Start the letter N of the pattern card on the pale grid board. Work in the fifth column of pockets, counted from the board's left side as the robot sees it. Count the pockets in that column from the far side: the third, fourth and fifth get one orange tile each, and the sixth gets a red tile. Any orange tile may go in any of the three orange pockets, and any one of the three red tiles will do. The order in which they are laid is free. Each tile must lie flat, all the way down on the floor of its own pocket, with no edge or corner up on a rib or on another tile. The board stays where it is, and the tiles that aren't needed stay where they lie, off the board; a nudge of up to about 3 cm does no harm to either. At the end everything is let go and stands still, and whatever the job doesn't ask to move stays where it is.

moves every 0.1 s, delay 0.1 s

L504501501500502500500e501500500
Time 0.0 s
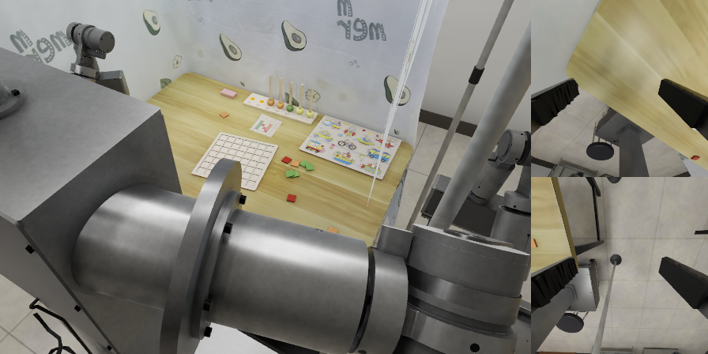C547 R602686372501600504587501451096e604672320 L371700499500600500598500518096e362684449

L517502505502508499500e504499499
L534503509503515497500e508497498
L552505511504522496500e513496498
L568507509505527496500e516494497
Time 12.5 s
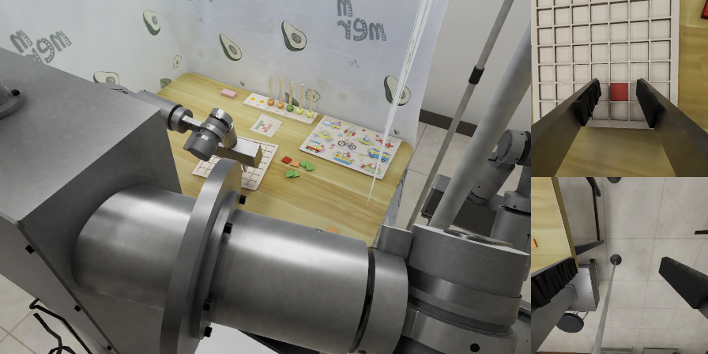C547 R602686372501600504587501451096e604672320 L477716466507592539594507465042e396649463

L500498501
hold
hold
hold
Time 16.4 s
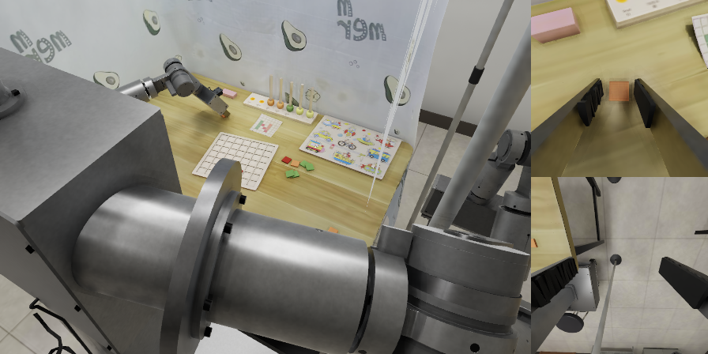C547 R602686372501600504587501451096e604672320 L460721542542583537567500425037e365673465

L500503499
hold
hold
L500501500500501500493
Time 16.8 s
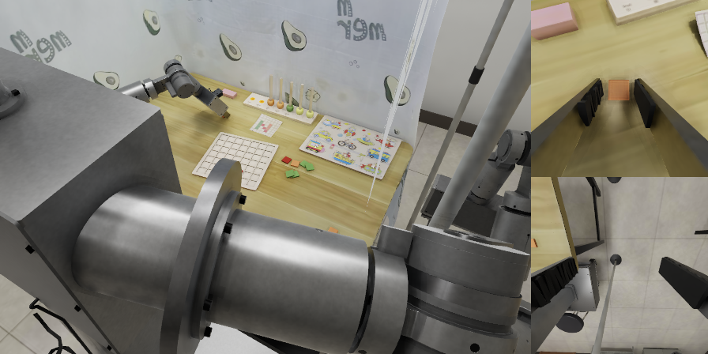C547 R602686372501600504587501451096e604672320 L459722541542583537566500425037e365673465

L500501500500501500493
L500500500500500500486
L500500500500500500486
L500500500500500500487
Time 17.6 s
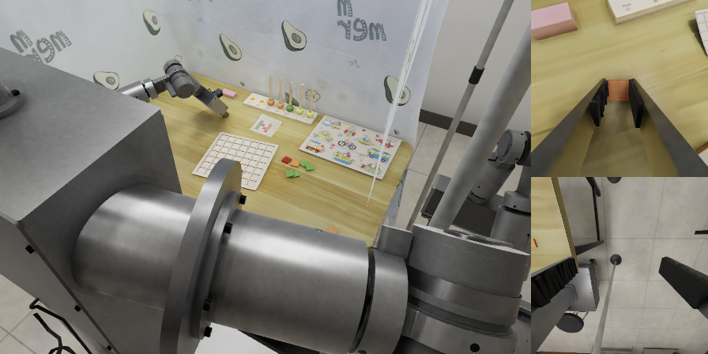C547 R602686372501600504587501451096e604672320 L460722541542583537566500425023e365673465

L500492500
L500489500
L500489501
L500490501
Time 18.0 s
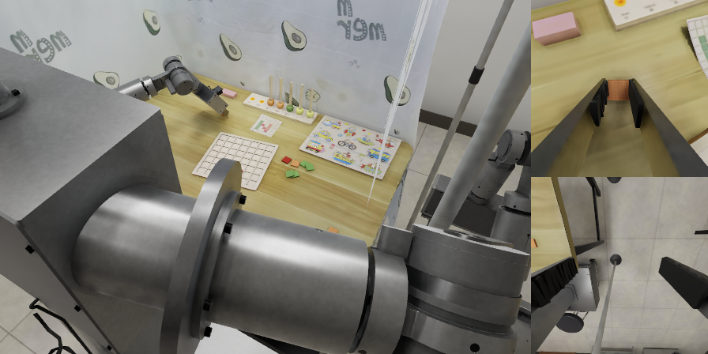C547 R602686372501600504587501451096e604672320 L459718541542583537566500425023e365672465

L501495500
L501499500
hold
hold
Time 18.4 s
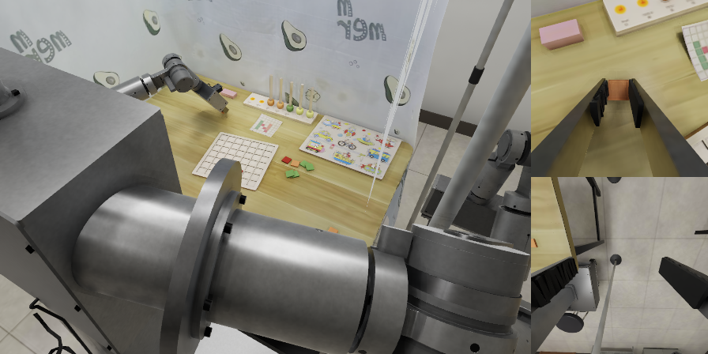C547 R602686372501600504587501451096e604672320 L460717541542583537566500425023e365672466

L502499498e500500500
L507498492498499499490e503498500
L514497483497498499490e506496500
L521496474496498500490e510494501
L525495467495498501490e513492501
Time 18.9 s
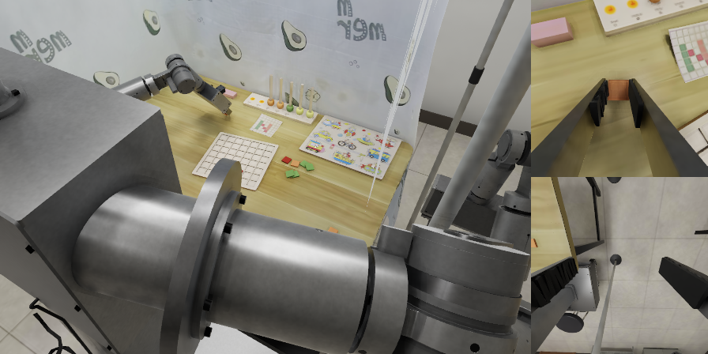C547 R602686372501600504587501451096e604672320 L464716536542584535568497427023e367671466

L527494461495496501490e515490500
L528495456495495501490e517490500
L526497452495495502490e518488499
L523498450496494503490e520487499
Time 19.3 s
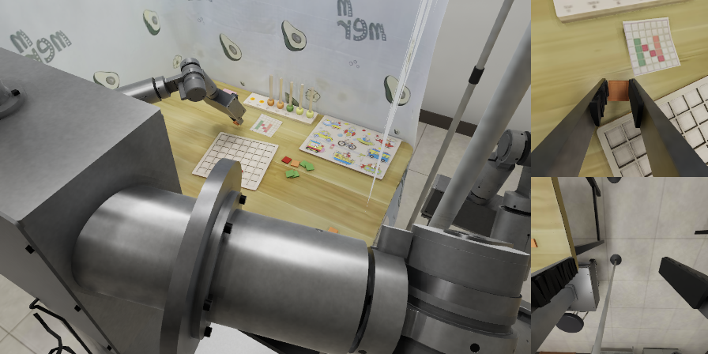C547 R602686372501600504587501451096e604672320 L475714518538587531573492432023e374667466

L519498450497493504490e521486498
L515500451497493505490e521485498
L511502454498492505490e521485497
L506502458500491505490e519486497
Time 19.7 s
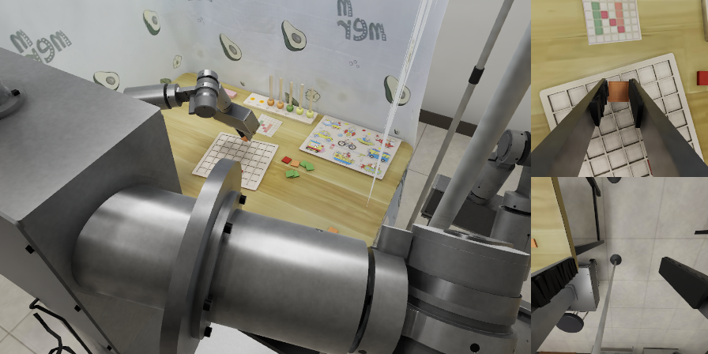C547 R602686372501600504587501451096e604672320 L483714497528591529581494441023e382661465

L501503462502491505490e518486496
L498504467503491504490e516487496
L495504473504491504490e515488496
L493504479504492504490e514489495
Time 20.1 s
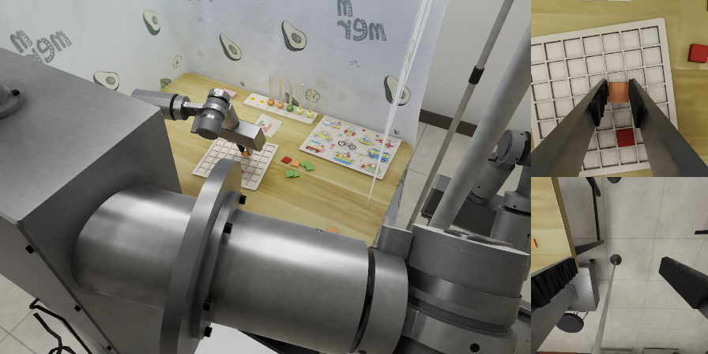C547 R602686372501600504587501451096e604672320 L482716481517592535589501454023e390655464

L494503483504493503490e512491496
L494502488504494502490e510492497
L495501492503496501490e507494498
L497501496502498501490e504497498
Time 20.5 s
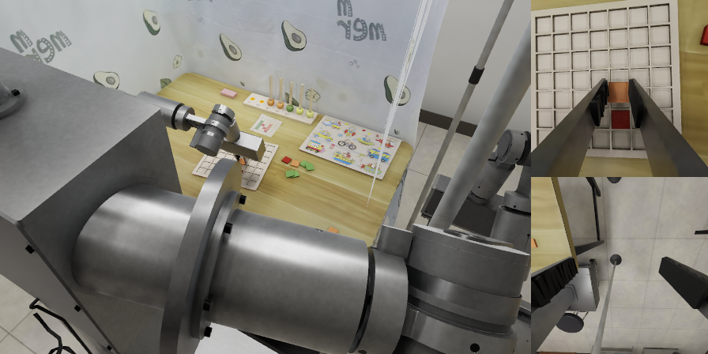C547 R602686372501600504587501451096e604672320 L480717474510590542593507464023e394651462

Le502499498
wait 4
L500500499
L500501497
L499502497
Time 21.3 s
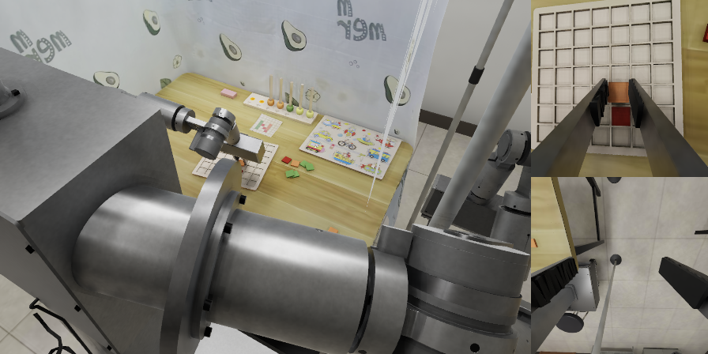C547 R602686372501600504587501451096e604672320 L479718473508590543593508465023e395651462

L499502497
L500502498
L500502499
L499503499
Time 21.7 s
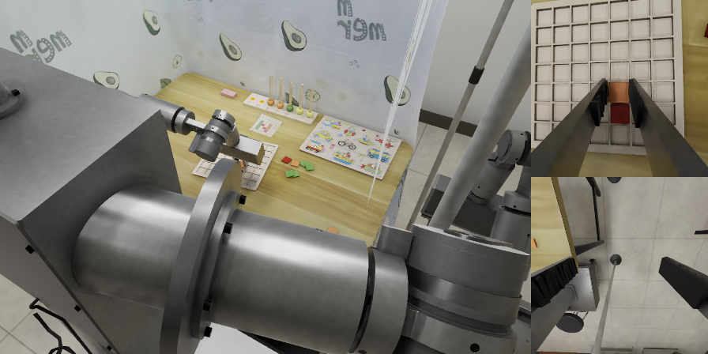C547 R602686372501600504587501451096e604672320 L479718473508590543593508465023e395651461

L499503499
hold
L500501500
L501502501
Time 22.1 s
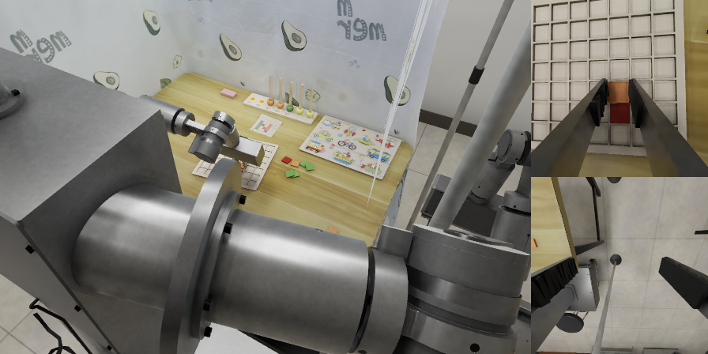C547 R602686372501600504587501451096e604672320 L479719472508590543593508465023e395652461

L501502501
L501501500
L502500500
hold
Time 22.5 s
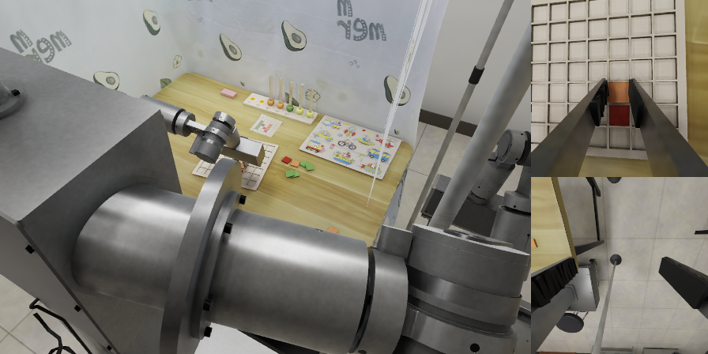C547 R602686372501600504587501451096e604672320 L479720473508590543593508465023e395652461

L501500501
L502500501
hold
hold
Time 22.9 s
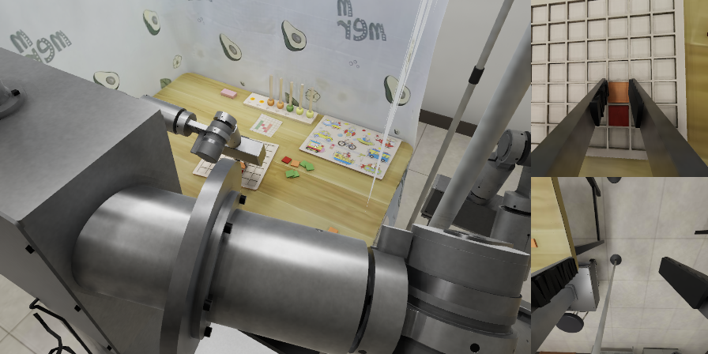C547 R602686372501600504587501451096e604672320 L480720473508590543593508465023e396651461

hold
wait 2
L500500500500499500514
L500500500500499500511
hold
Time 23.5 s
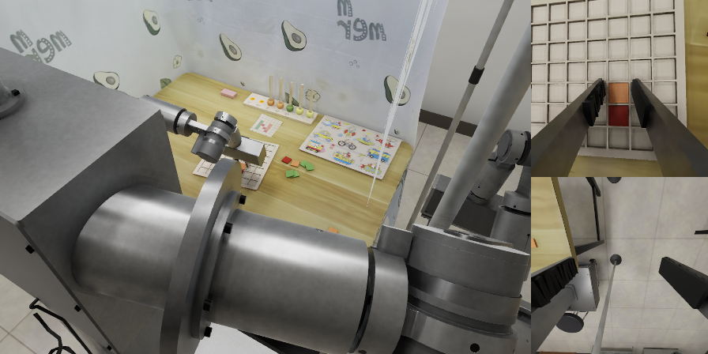C547 R602686372501600504587501451096e604672320 L480720473508590543594508466033e396651460

hold
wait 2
L500498500
L500496500
L500493500500500500508
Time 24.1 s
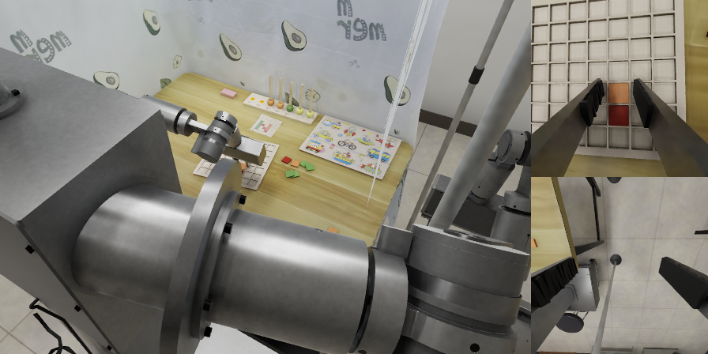C547 R602686372501600504587501451096e604672320 L480719473508590543594508466035e396651460

L500491500500500500508
L500491500
L500493500
L500496500
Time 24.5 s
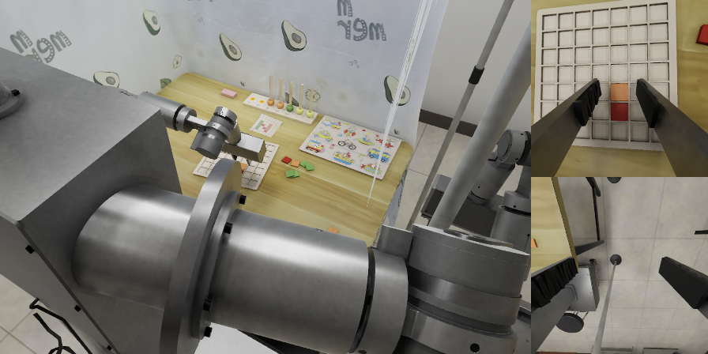C547 R602686372501600504587501451096e604672320 L480716473508590543594508466042e397650461

L500498500
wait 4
L501500500e500500501
L502500500499502500500e500500500
L504500499498504500500e499501500
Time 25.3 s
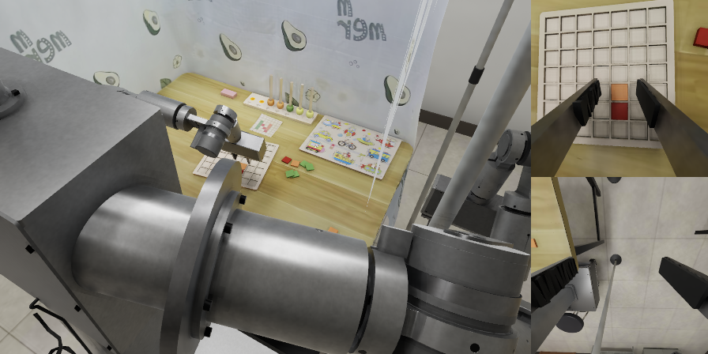C547 R602686372501600504587501451096e604672320 L480715473508590543593508465042e397650461

L506501499497505501500e500501499
L508501498496506501500e501501499
L510500497496508500500e500501499
L511500497495510500500e500502499
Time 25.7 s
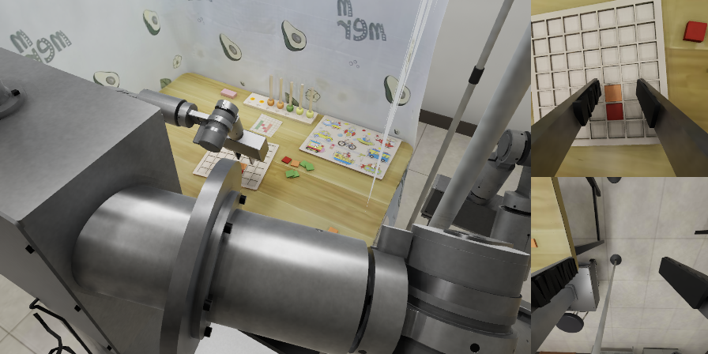C547 R602686372501600504587501451096e604672320 L483715472511592537590507457042e397650461

L512501497495511500500e500502498
L513501497495511500500e501501497
L515500497494512499500e501501497
L516499496494514498500e500502497
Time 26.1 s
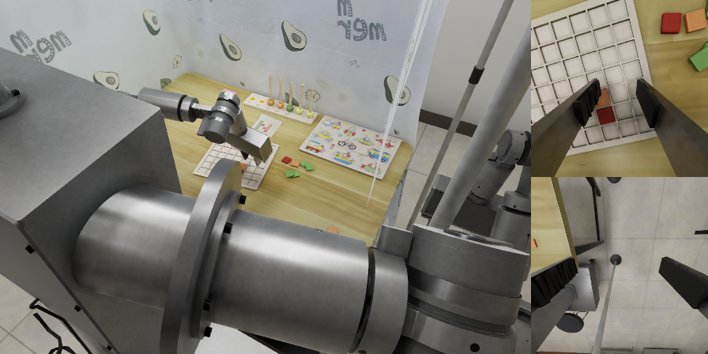C547 R602686372501600504587501451096e604672320 L489715471517595528581503441042e396651461

L516500497494515498500e500502497
L517500497494516497500e501502497
L518499497495516496500e501503497
L518499498496516495500e501503496
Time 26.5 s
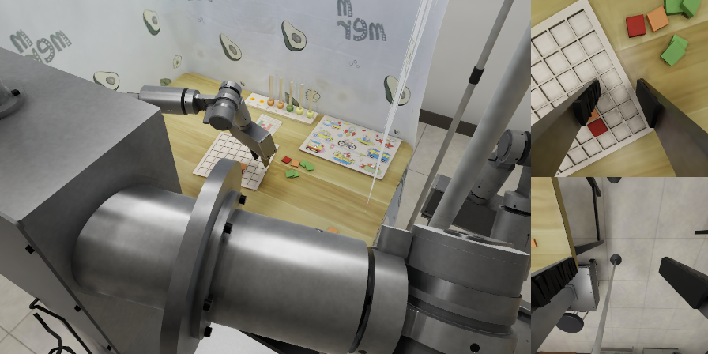C547 R602686372501600504587501451096e604672320 L496715470526595514564494423042e396652460

L518498498496516494500e500503496
L517499498496516493500e500503496
L517499499497516493500e500503496
L517499500498516492500e501503496
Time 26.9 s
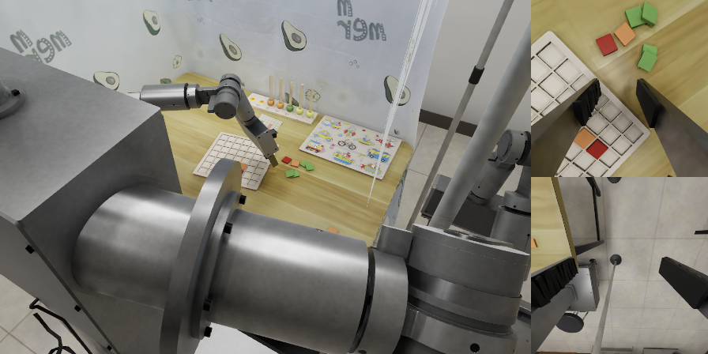C547 R602686372501600504587501451096e604672320 L504714469537593501541484410042e396653458

L517498501499515491500e500504496
L516499501500514491500e500504496
L515500501500514490500e500504495
L514500502501513490500e500505495
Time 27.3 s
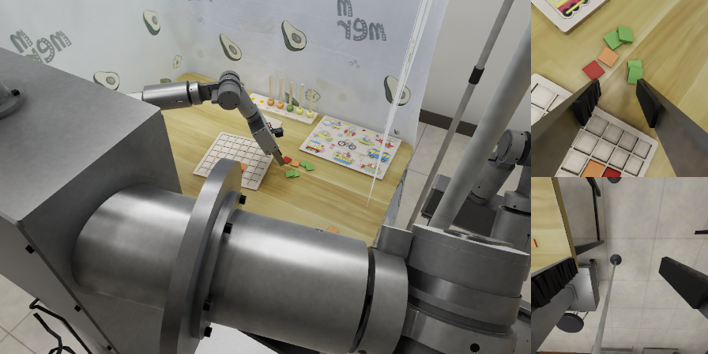C547 R602686372501600504587501451096e604672320 L511713470549587490517480403042e397655456

L513500503502512490500e500504496
L512501503502511490500e500504496
L511502503503509490500e500504496
L510502503503509490500e500504496
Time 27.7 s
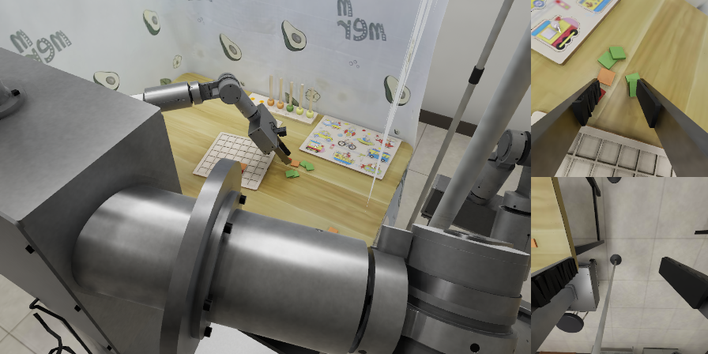C547 R602686372501600504587501451096e604672320 L517714472559579484496483402042e397656455

L509503503503508491500e501503496
L508502503504506492500e501502496
L507503503504506493500e500503496
L506504502503506493500e501502497
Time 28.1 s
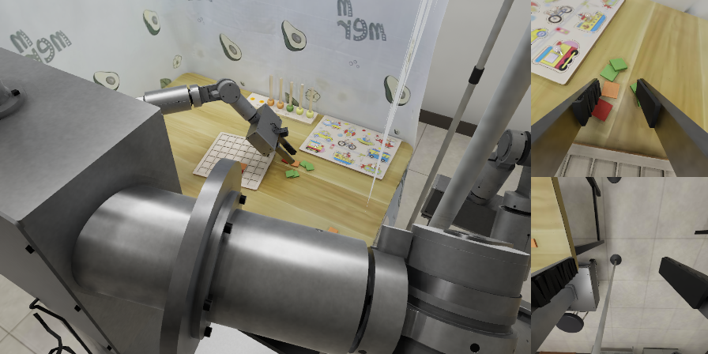C547 R602686372501600504587501451096e604672320 L521715473567571481482490402042e396658453

L505503502503504494500e500503497
L504503502503503495500e500503497
L503503502503503495500e500502497
L503502501502502496500e500502498
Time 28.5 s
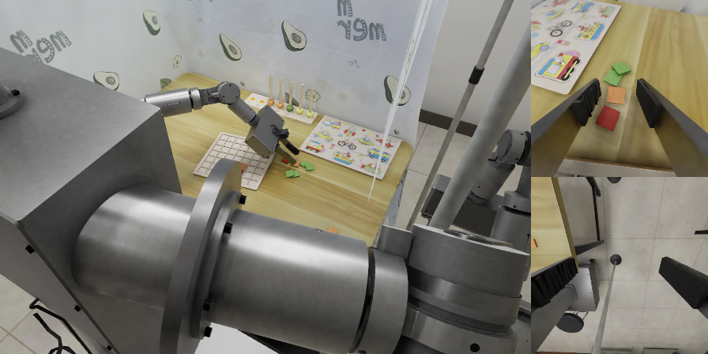C547 R602686372501600504587501451096e604672320 L523716474572566480475497403042e397659452

L502502500501501498500e501500499
Le501500500
Le500500500
hold
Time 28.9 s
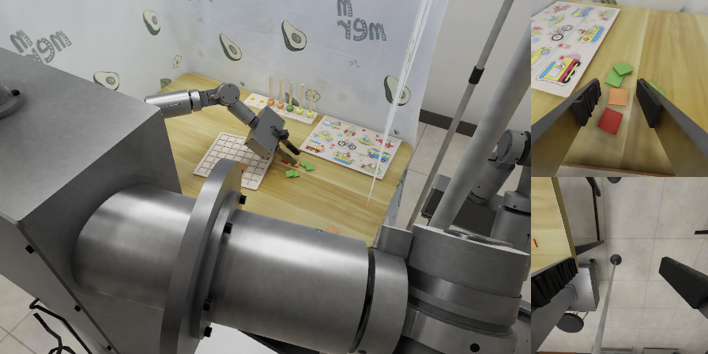C547 R602686372501600504587501451096e604672320 L523716475574564480474500403042e397659451

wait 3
L499503501501501500493
L499506501501501500493
L499507501
L499507500
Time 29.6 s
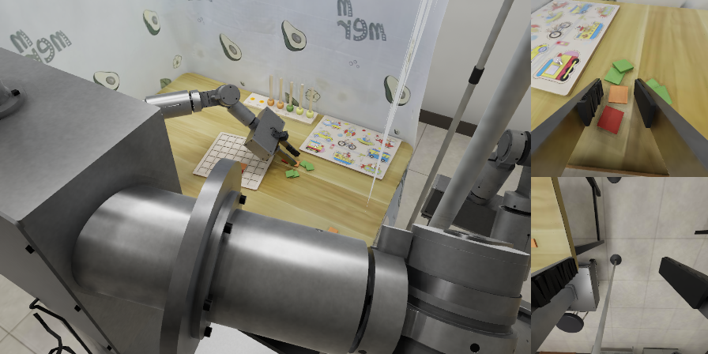C547 R602686372501600504587501451096e604672320 L523718475574565480473500404037e397659451

L500506500
L500505500
L500503500
L500502500
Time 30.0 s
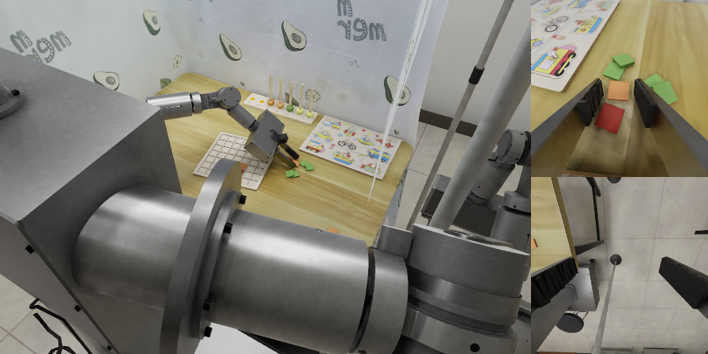C547 R602686372501600504587501451096e604672320 L523721475574565480473500404037e397659451

hold
L500501500
L500500500500500500493
L500500500500500500493
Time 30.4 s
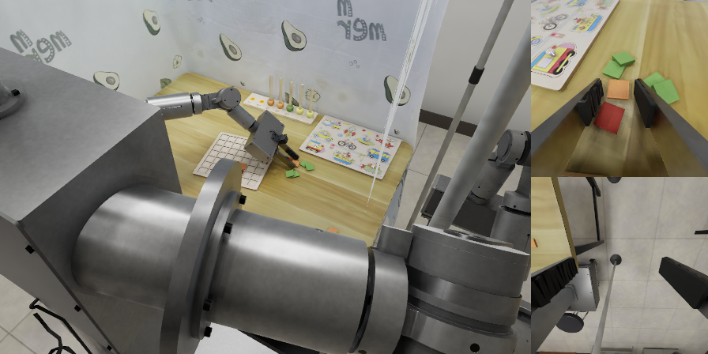C547 R602686372501600504587501451096e604672320 L523721475574565480473500404035e397659451

L500500500499500500486
L500500500500500500486
L501500500500500500486
L500500499500500500493
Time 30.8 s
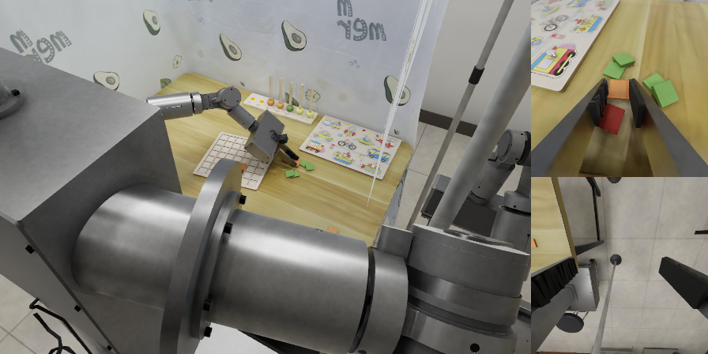C547 R602686372501600504587501451096e604672320 L523721475574564479473500404024e397659451

L500500500500500500493
L500499500500500500493
L500495500
L500492500
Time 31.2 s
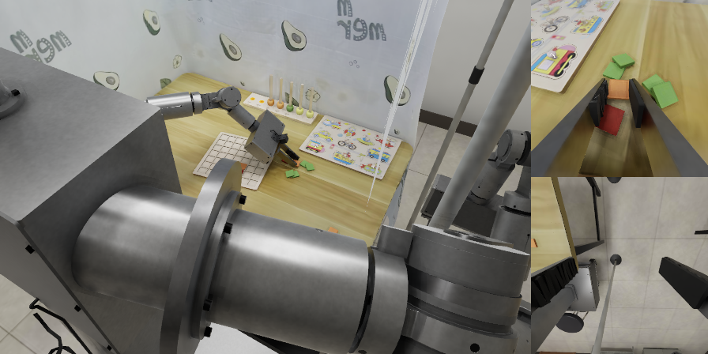C547 R602686372501600504587501451096e604672320 L523720475574564479473500404024e397659451

L500490500
L500490500
L500491500e495500506
L500495500e496500506
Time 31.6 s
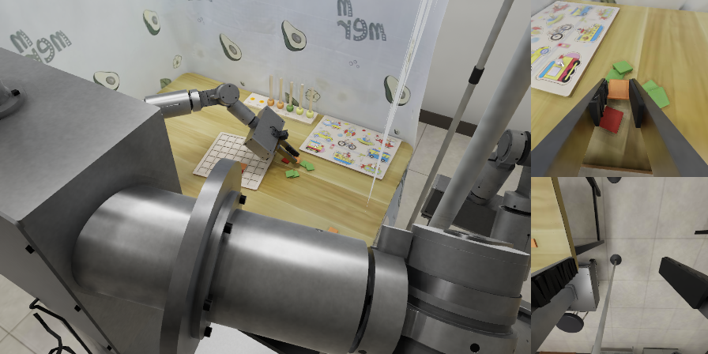C547 R602686372501600504587501451096e604672320 L523716475574564479473500404024e396659452

hold
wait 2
Le500500500
L499500499499499501490e500500500
L498500499499498502490e500500501
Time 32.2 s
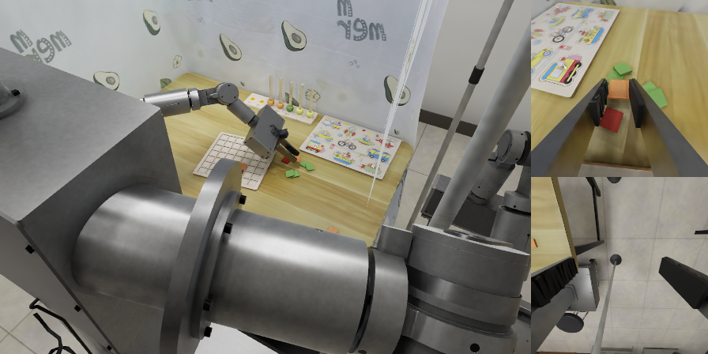C547 R602686372501600504587501451096e604672320 L523716475574565480473500404024e395659453

L497500499499498503490e500499501
L496500498498498505490e501498501
L496499497497498506490e502497502
L495499497498497506490e500498502
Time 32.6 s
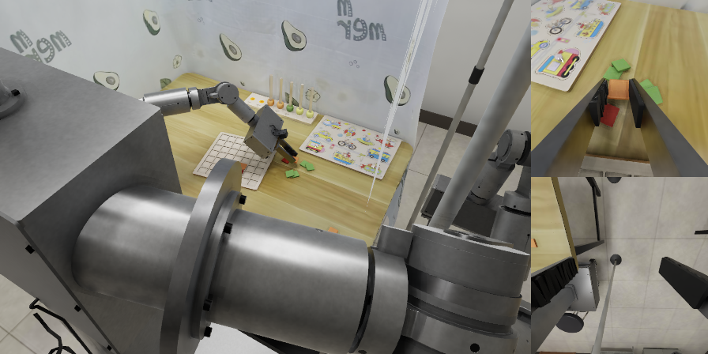C547 R602686372501600504587501451096e604672320 L521716474570568480476496403024e395659453

L493499497498495507490e499500502
L492500497498494508490e499499502
L491500497498494508490e500498502
L490501498498493509490e500497502
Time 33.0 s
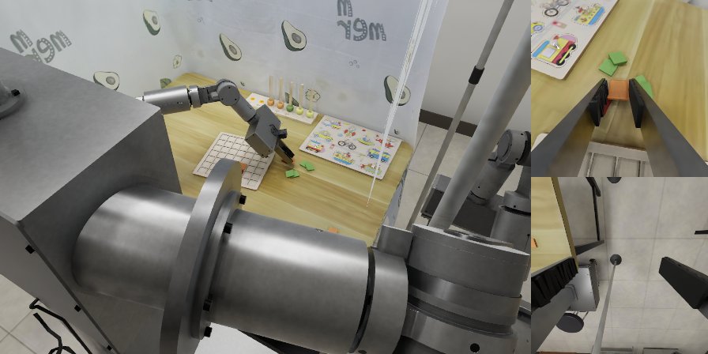C547 R602686372501600504587501451096e604672320 L518715473564575482484490402024e395658454

L489501499499492510490e501496503
L488500499500491510490e501497503
L487499500500489510490e500498502
L487499501500488510490e500497502
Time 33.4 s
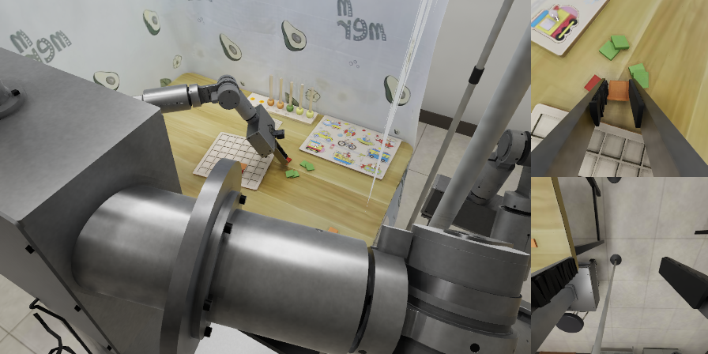C547 R602686372501600504587501451096e604672320 L513716472554584489499487401024e396657455

L486499502501487509490e500497503
L485499502502486509490e499498503
L485499503503485508490e500497502
L485498504504485507490e500497502
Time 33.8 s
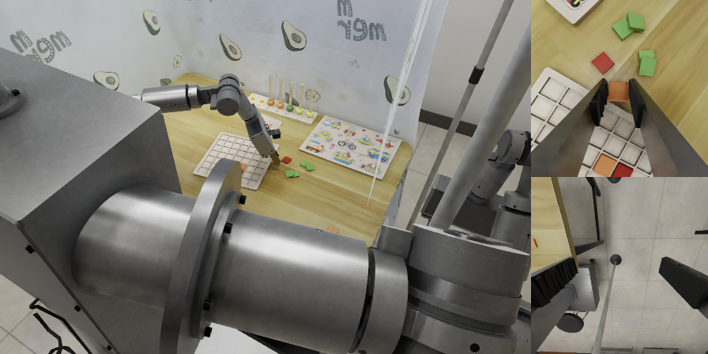C547 R602686372501600504587501451096e604672320 L507716473543590500522490403024e396655456

L484497505505484507490e500497502
L485496505506483505490e501497502
L485495505506483504490e500497503
L484495506506483503490e501497502
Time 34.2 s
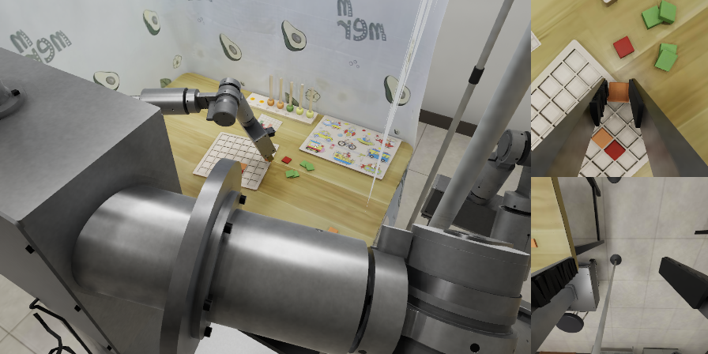C547 R602686372501600504587501451096e604672320 L500714475532593516546500411024e396654457

L486493506507483502490e501498502
L486493505507483501490e501497502
L487492505508484499490e500498502
L487492505508485498490e499499502
